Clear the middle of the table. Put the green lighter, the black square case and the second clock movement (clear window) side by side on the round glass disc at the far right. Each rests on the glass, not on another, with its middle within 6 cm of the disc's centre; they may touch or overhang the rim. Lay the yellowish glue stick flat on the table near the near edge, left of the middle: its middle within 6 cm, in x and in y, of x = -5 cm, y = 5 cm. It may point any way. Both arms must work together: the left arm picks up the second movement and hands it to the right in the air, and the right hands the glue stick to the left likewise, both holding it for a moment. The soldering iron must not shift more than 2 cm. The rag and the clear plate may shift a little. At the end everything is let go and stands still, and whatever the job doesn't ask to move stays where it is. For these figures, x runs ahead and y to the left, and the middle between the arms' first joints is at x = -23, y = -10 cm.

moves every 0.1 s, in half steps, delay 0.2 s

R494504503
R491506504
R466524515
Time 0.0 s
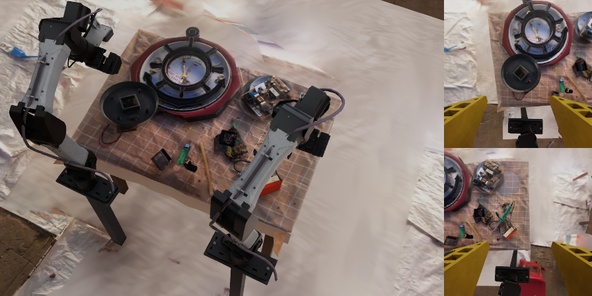C558 R551744411519588543591500459094 L406744482519589542591500459094

R444536527500500500500
R412554539500502502460
R394566544502506502460
R383578549502510502475
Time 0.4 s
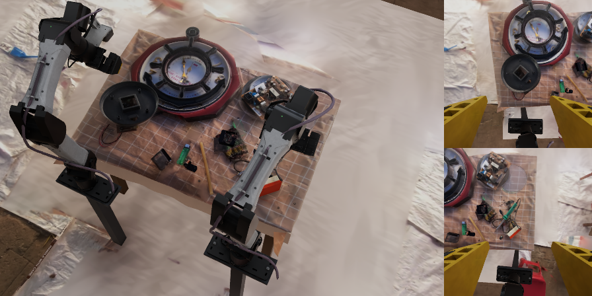C558 R543750415515589542593501464083 L406744482519589542591500459094

R385582548500514502493
R387582550500518502500
R390584555500518502500
R389592558498518502500
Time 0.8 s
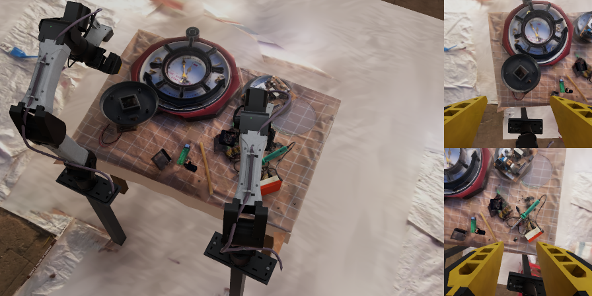C558 R520764424511590542596502471048 L406744482519589542591500459094

R387594558498518502500
R385592558500516502500
R385590560500514502500
R385590560500512500500
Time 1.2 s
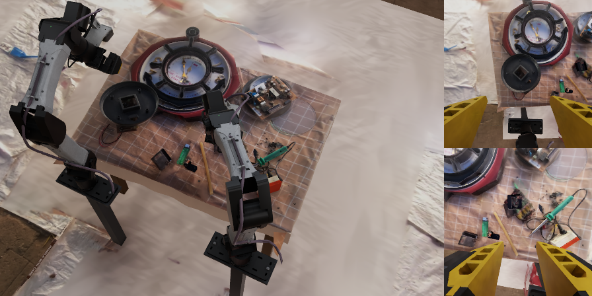C558 R501778433509591541596503472048 L406744482519589542591500459094

R384586563502510502500
R395572567507510503500
R408564562509510504500
R440562548511510502500
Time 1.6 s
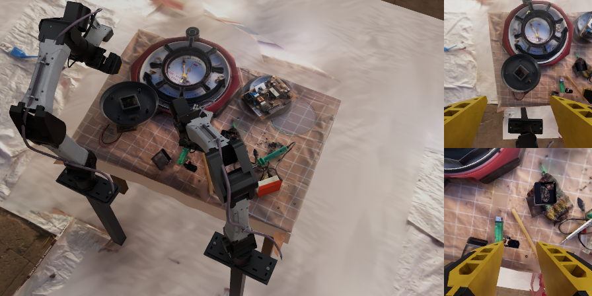C558 R479797442509593536596501472048 L406744482519589542591500459094

R462562536511508502500
R484550523508508500500
R498548511504506497500
R504536501501504496500
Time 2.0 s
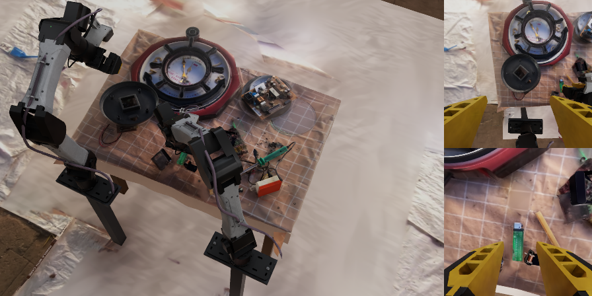C558 R466810450507592539595505470048 L406744482519589542591500459094

R504522501501504496500
R503510504503504495500
R503506506504504497500
R501506506
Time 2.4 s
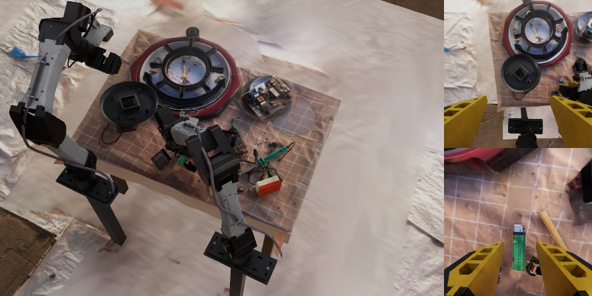C558 R466815450507592538595505469048 L406744482519589542591500459094

R501506504
R502506502
hold
hold
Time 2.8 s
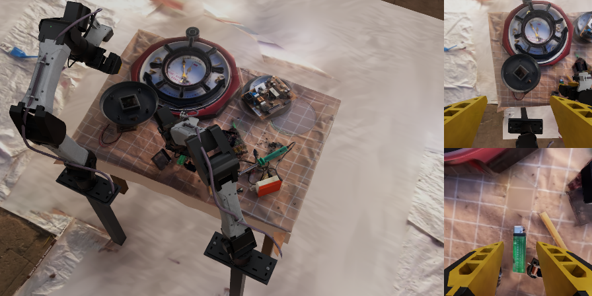C558 R466815450508592539595505469048 L406744482519589542591500459094

hold
hold
hold
R498510502498500498500
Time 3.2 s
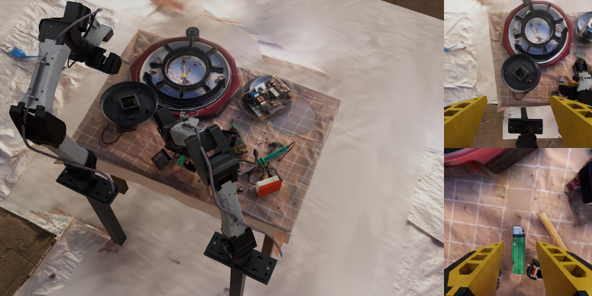C558 R466816450509591540595504468048 L406744482519589542591500459094

R499520504497500496500
R498526509497502496500
R494522513499502496500
R493508516
R493498516
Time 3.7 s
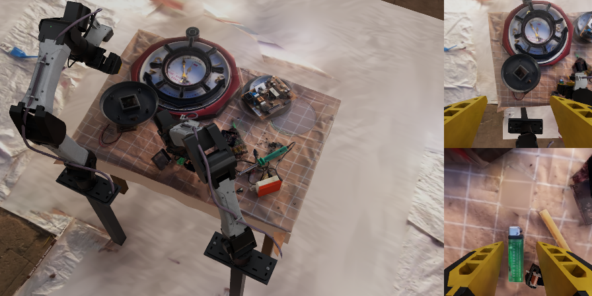C558 R467820450512592537595501467048 L406744482519589542591500459094

R494498511
R494498511
R494498511
R494498509
R495498507
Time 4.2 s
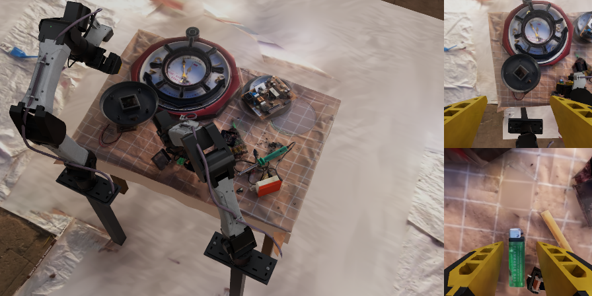C558 R467821450513592537594500467048 L406744482519589542591500459094

R497498505
R498498502
hold
hold
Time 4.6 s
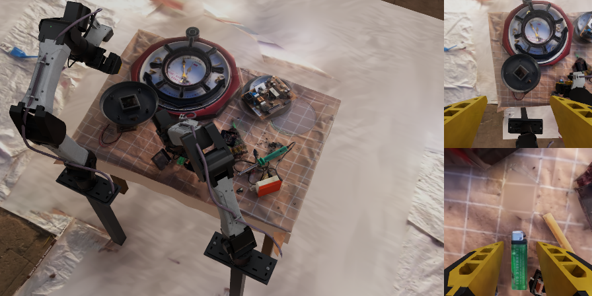C558 R467821451513592538594500467048 L406744482519589542591500459094

R498498500498500502460
R498498500498500502460
R498500500498500502474
R498500498498500502479
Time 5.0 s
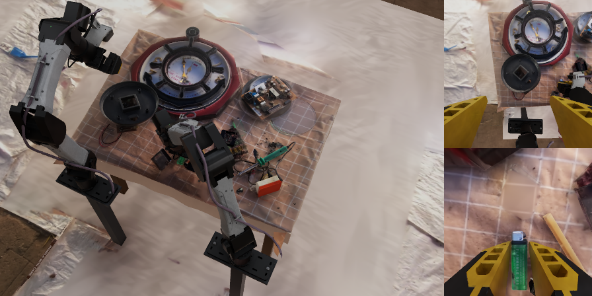C558 R467821452513592538594500467026 L406744482519589542591500459094

R498500498498500502479
R498500498498500502479
hold
L500500500
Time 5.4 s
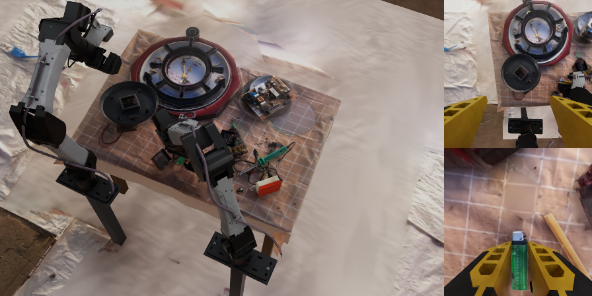C558 R466821452513592538594501467021 L406744482519589542591500459094

R498492500502500502490 L510512490502502500500
R498484502 L521524480502504500500
R495448507511500506490 L542552453506510499484
R492414514521500512490 L559568434510514498484
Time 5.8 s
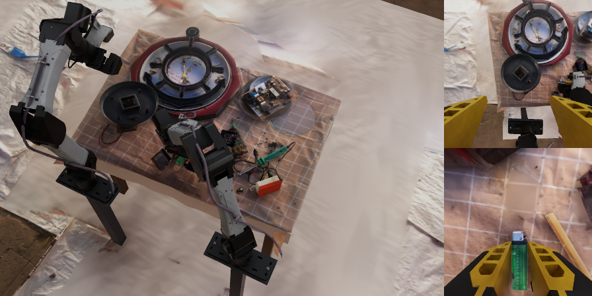C558 R466821452512592538594501467021 L407746481520589542591500458094

R490382520527500515490 L571586413512514498492
R492362524532502516490 L574598409512512498500
R516386521524504510490 L574608407512510498500
R536410520515508505490 L571610411512506498500
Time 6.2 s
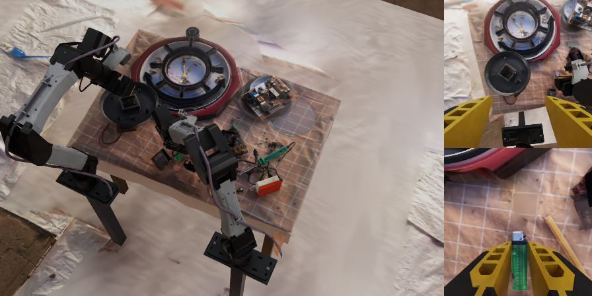C558 R464812453507590543594508468021 L420759470527586543583501445079

R583434529509514502490 L570610416512504498500
R617446539508520500490 L571608422514502497500
R651452545506522499490 L564604429514498497500
R665458542504522497490 L558602438514496497500
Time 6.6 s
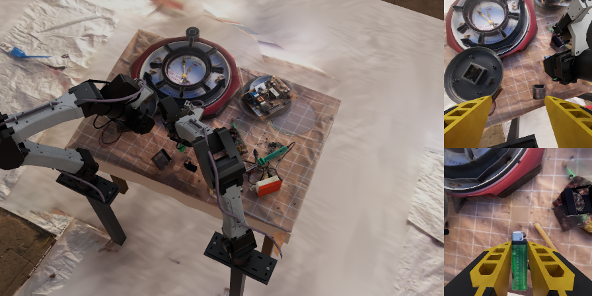C558 R471804456507589545592512462021 L436778451536583543572504431079

R671462541501520496490 L537600460512492500500
R669462543503520495490 L522596476510490500500
R665462546503518495490 L503580495508490500500
R665476544499518494490 L494568503506490501500
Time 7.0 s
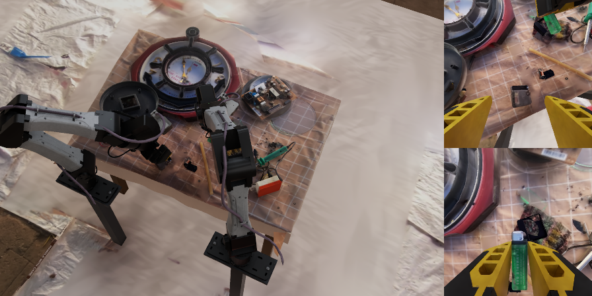C558 R500802462515590541583511446021 L448797439541580545568507427079

R667492542495518493490 L491544508504492501500
R668498539493518493490 L491528506504494501500
R671494541493518493490 L495512505
R671490543495520493490 L495506505
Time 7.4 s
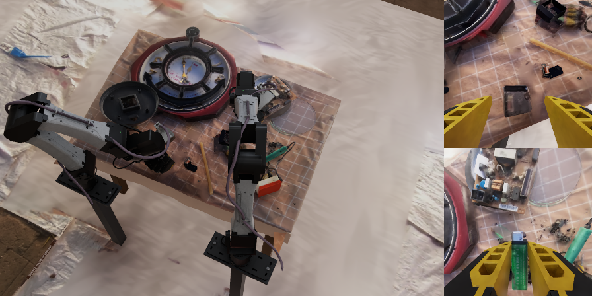C558 R528799470521591536573510433021 L448807438539579547570508429079

R667490544494518491490 L497504505
R662494541494518491490 L497502505
R637518533497514493490 L497502505
R615538529497512493490 L497502505
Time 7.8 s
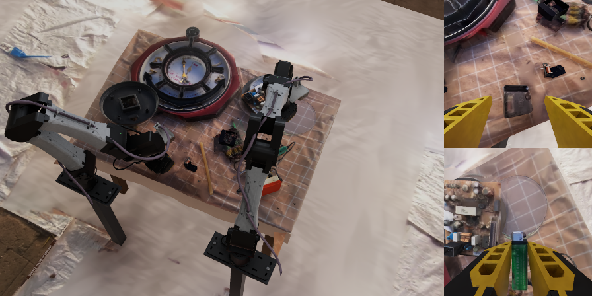C558 R557800476527592528562505422021 L448808439539579547570508429079

R572566515495506493490 L496502503
R541584511497502493490
R519572505497498493490
R511564492493498495490
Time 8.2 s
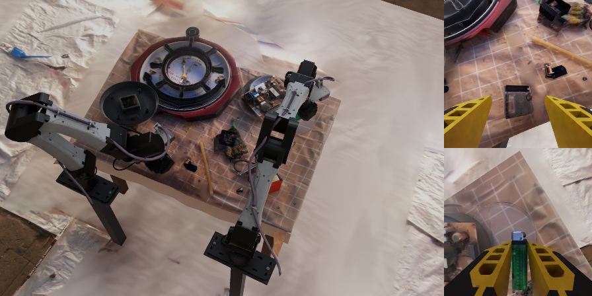C558 R574808482529592525556505417021 L448808439538578549571509430079

R508544488493498495490
R508528486493498495490
R508516486493498495490
R510512488495498495490
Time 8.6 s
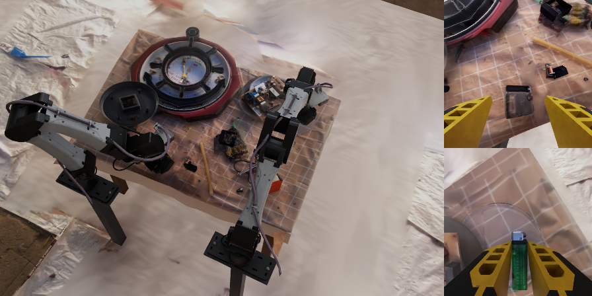C558 R575816483530592526556505417021 L448808439538578549571509430079

R510512490495498495490
R510512488495498495490
R510508490495498495490
R509504492495500495490
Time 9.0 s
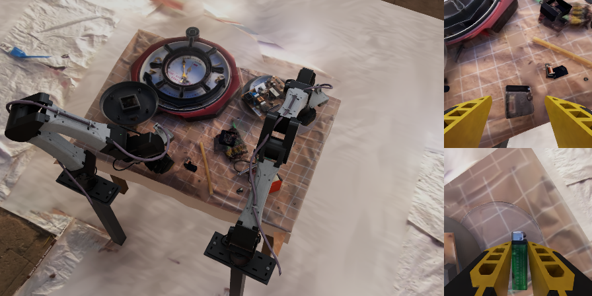C558 R574817483530592525556505417021 L448808439538578549571509430079

R509498496
R506498497
hold
hold
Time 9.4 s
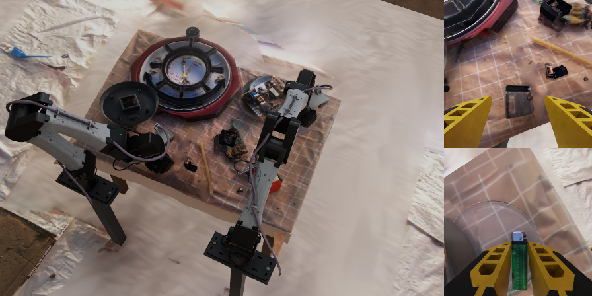C558 R575817482531592524557502418021 L448808439538578549571509430079

hold
hold
R500504500 L500516500500500508500
R500508502498502500490 L498532500499502516500
R500514502496502499490 L496550501497502527500
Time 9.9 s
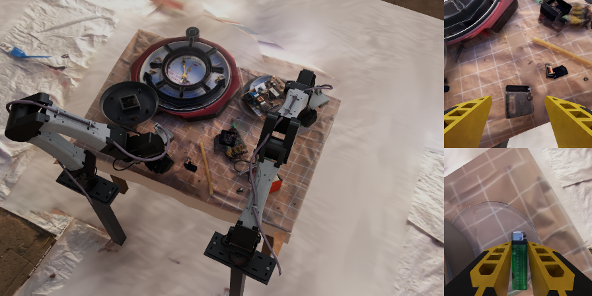C558 R576817481532592523557501418021 L448809439538578549571509430079

R501518504494502499490 L500554500498502531500
R501506506 L508532500497502519500
R500498508 L518504501
R497498507 L514496499
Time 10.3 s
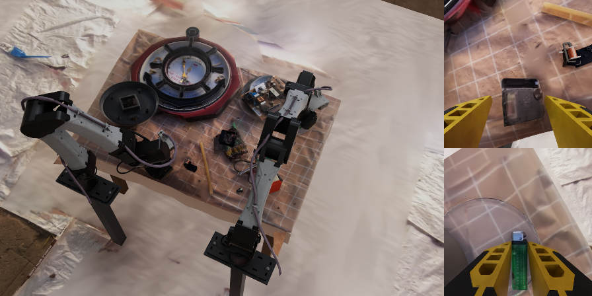C558 R576820481532593520556499417021 L444818439525584548569520430079

R497498507 L512496498
R497498507502502500514 L512496498
R497498507502502500514 L512496500
R495498505502500500512 L510496498
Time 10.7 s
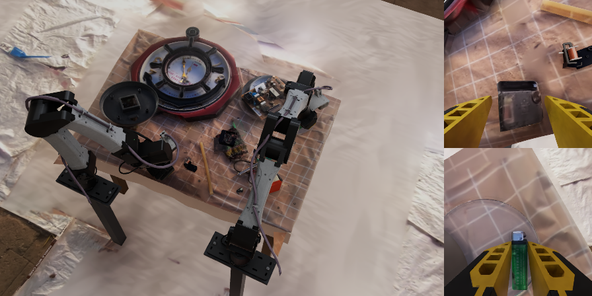C558 R576820481532593520556498417022 L445819439524584549568521430079

R495498505 L508496499
R497498505 L506496499
L504496501
L502496502
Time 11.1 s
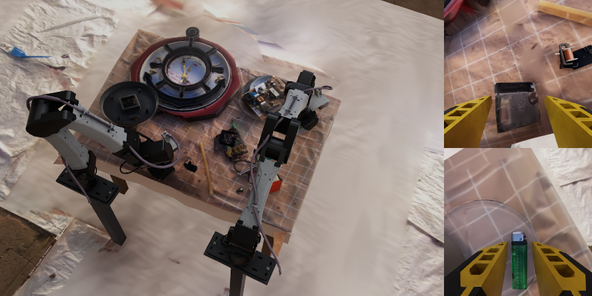C558 R577820481533592520556498417034 L446819439524585547567521429079

hold
hold
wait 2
R500494502 L498500502500498502460
R500490502 L498500502500498502460
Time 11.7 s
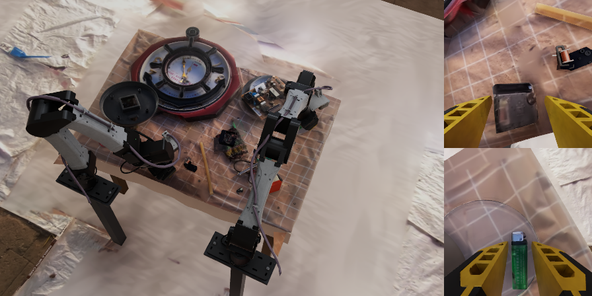C558 R577820481533592520556498417034 L447818438525585547567520429079

R501466506507500497500 L500500502500498500460
R502444510511500496500 L498500502500498500460
R504416511515500493500 L498500502500498500460
R504390511519500492500
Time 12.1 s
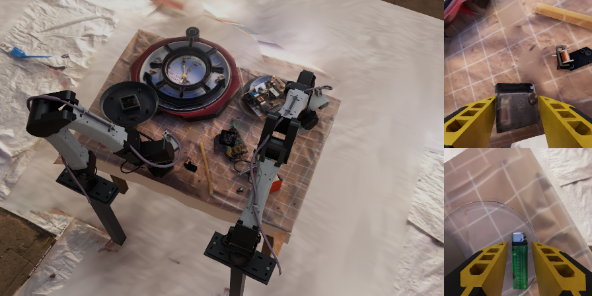C558 R577820481533592520555498417034 L447818438524585547567521429058

R505378513521500492500
R505376513521500490500
R504402509517500493500 L502496502502500498490
R501426506513500495500 L504490501501500496490
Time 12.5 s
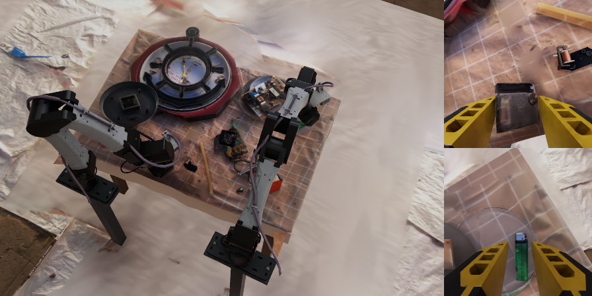C558 R577815482534591523555501417034 L447818439524585547567521429058

R500440502509500496500 L513470502501500486490
R500442502509500496500 L521448502501500475490
R500442502509500496500 L527428501502500467490
R500442502509500496500 L527422501502500469490
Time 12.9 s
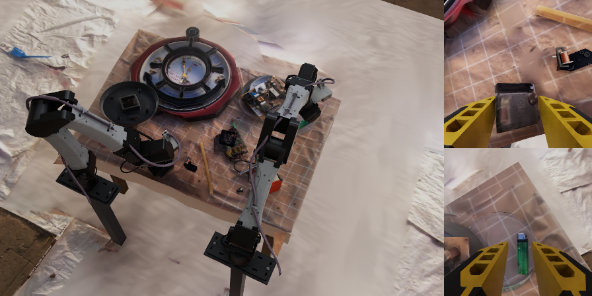C558 R578810483536590527555503417034 L447816439526584547568519429058

R498446502507500497500 L537424503496496468490
R498464498 L552428504491492465490
R480484500506500511500 L586434514478484449490
R464496501506500523500 L617440519467478435490
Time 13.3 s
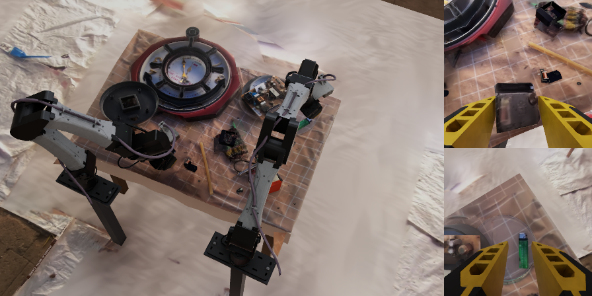C558 R578803484537588530555505417034 L452805440539579548571508430058

R422488498511502549540 L638438531457476421490
R388476499517506570540 L641442536450480418490
R355448499523510589532 L631434547449488414490
R335430497524514603514 L625426550451494414490
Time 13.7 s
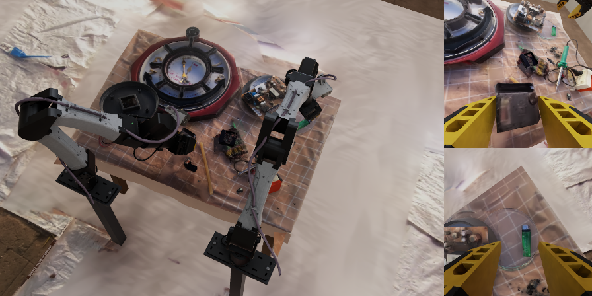C558 R574801482530590530553511416055 L470795445558567546576476439058

R322414487517516613506 L603418552455502415490
R319410477509518621500 L589414552458510416490
R321398467499518624500 L565414555465518421490
R326386462494516627500 L551414553471522424490
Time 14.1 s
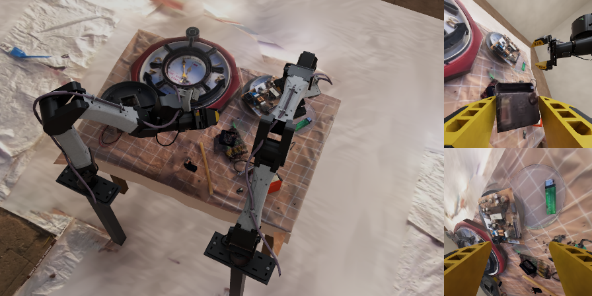C558 R550788480487591540532542415087 L493779460584534543551426457058

R341372457489514624500 L529428537480528437490
R353362453485512623500 L517440525484530448490
R373386465483508603500 L510464508489528465490
R388414478484504587500 L507476497492524479490
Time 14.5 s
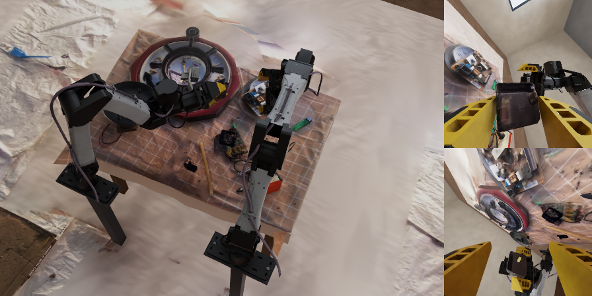C558 R526769473444571541496548412087 L500764473592498538512408464058

R404462496485502562500 L507490484496518489490
R418498509486500543500 L505490483499514494490
R439514510485500529500 L505494485499510496490
R456518506486500521500 L504494489502508498490
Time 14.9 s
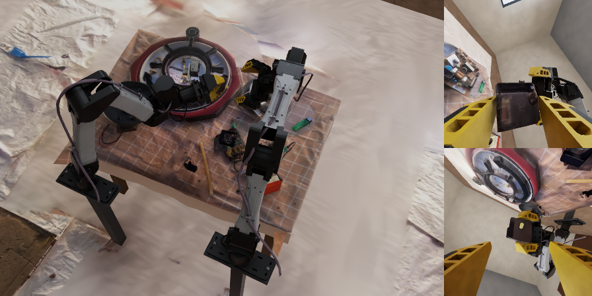C558 R510756471424549542477541412087 L500760475594488532499405468058

R476514501488500514500 L504494489502506498490
R487508496492500512500 L504494489502506498490
R491506496496498511500 L504494491502506498490
R491506498498496509500 L503496493
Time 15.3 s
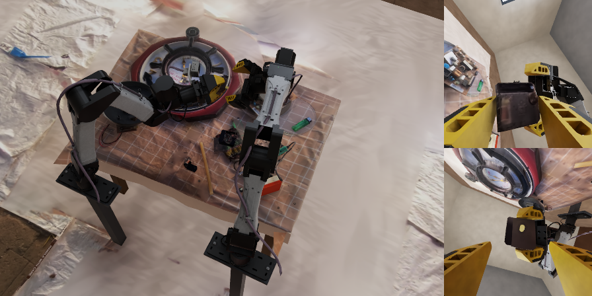C558 R504757472421546541474535410087 L500760475595487530497405468058

R491508498498496509500 L503498495
R493508497498496509500
R494510499497496507500
R496510499497498505500
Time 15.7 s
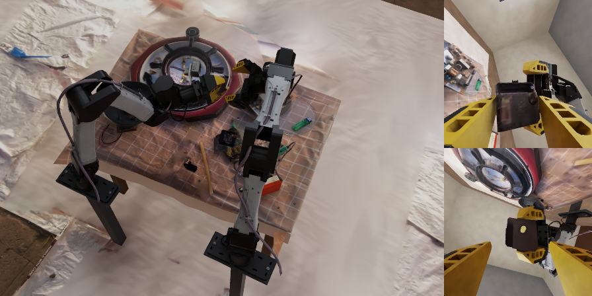C558 R504757472421545541473535410087 L501759474595486528496405468058

R498512500
R498512500
R500510502
R500510502
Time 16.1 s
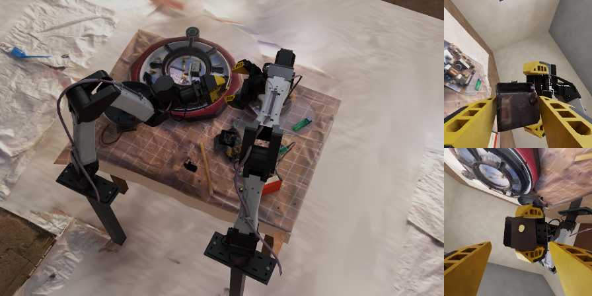C558 R503757472419543540473534410087 L501759474595486528496405468058

R500510502
R501508504
R501508504
R501506504
R501506504
R500504502
R502502502
hold
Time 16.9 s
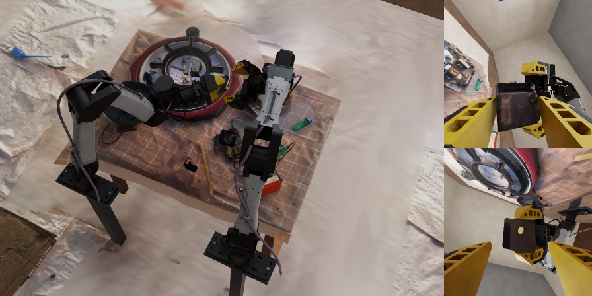C558 R503757472419543539473533409087 L501759474595486528496405468058

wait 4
R498500502
R495502505
R479510510
R468516514
R465522511496500501500
R471520506494502501500
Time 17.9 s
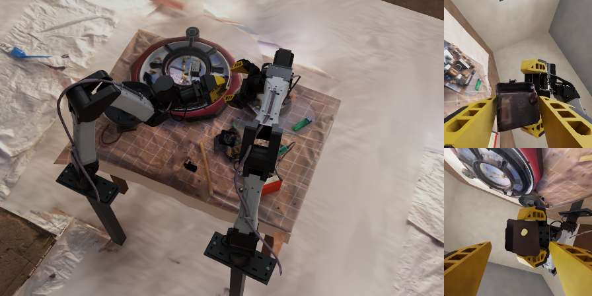C558 R501758474419542540474536410087 L501759474595486528496405468058

R486512503494504501500
R493506497494504501500
hold
R499500496
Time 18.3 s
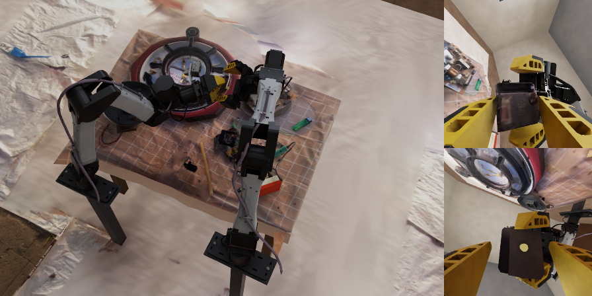C558 R497761475418542539474534410087 L501759474595486528496405468058

R499498494498502498460
R499498496500502498460
R499496496500502498460
R499494496500502498460
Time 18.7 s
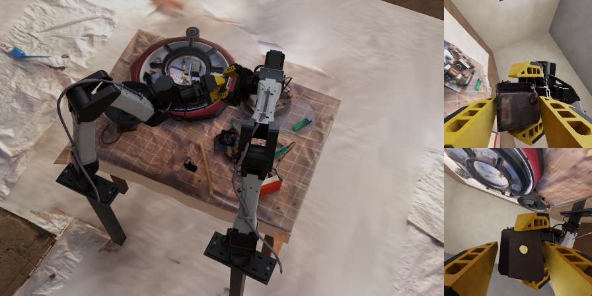C558 R497762475418542539473533409060 L501759474595486528496405468058

R499492496502500498460
R499492496502500498460
R499492496
R499492496
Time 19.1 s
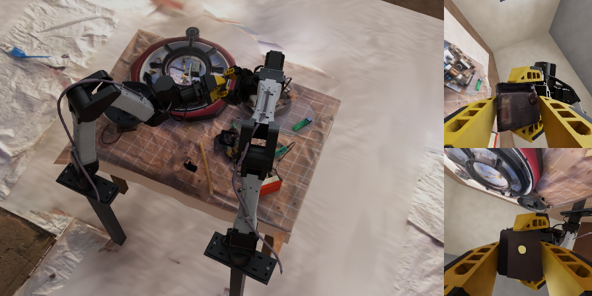C558 R497762475418542539473532409054 L501760474595486528496405468058

R500494498
R500496498
R500496498
R500496498
R500496498 L498502500500498502523
R500496498 L498500500502498502523
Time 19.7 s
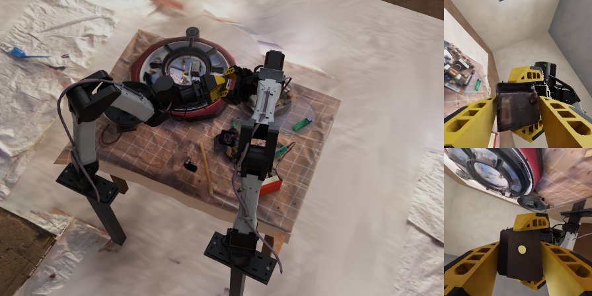C558 R497762475419543540473533409054 L501759474595486528495405468058

R500496500 L498500500502498502519
R500496500
hold
hold
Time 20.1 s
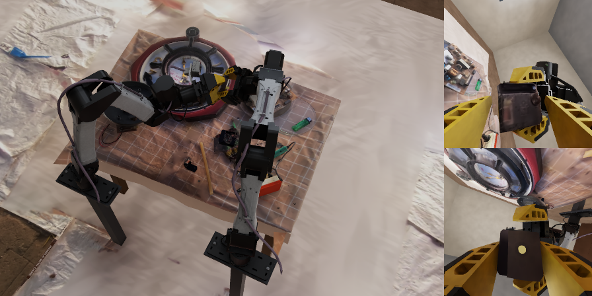C558 R497761475419543540473533409054 L501760474595486528496406468079

L492498500
L485500497
L463504489
L439510481
R503500504502500500490 L433510488
R505502505506498497490 L436508498500498502500
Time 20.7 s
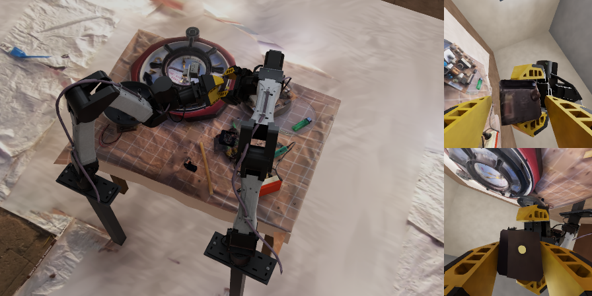C558 R497761475419543540473533410054 L498760473595487528496406467079

R523510516520496486490 L457510529505492513500
R540520529532492478490 L471508552508486521500
R565534545551488460490 L473502584516476532515
R593548560565484447490 L471482607525472538515
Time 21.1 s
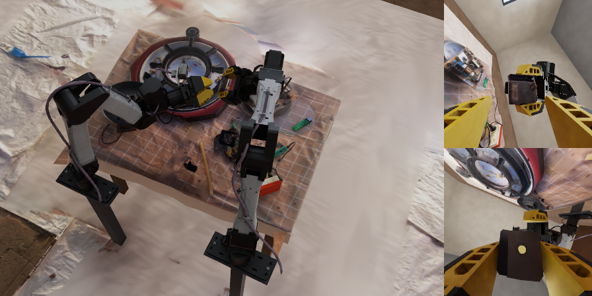C558 R497761475419543540476538411054 L490763474595492531503405468079

R610568567571482434490 L455460618532470541507
R616580566571478425490 L441450619537470544500
R617580561570474420490 L425450608536474548500
R621576559570472418490 L415452600534476553500
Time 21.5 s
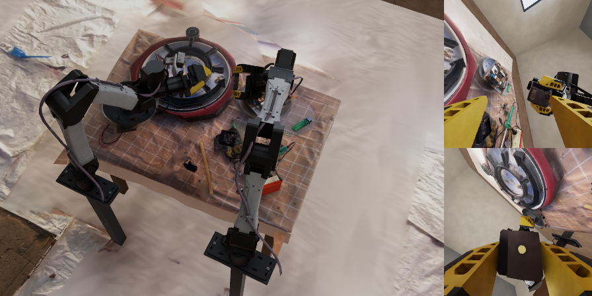C558 R507763480424546547491564424054 L486767488590513541528410468093

R624576554567468414490 L402446586532480553500
R629578547563468411490 L394442575530484553500
R630580541558466408490 L384440556527488556500
R631582536556464406490 L378438543525492556500
